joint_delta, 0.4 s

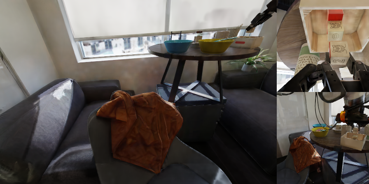R joints -26 21 -29 -91 47 127 -71, 548 -528 112, 58 -3 -82, 6 100 1, 30. Camera 191 530 144, 77 -42 -49, -50 -86 -5

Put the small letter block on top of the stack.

R495508505501507503490470
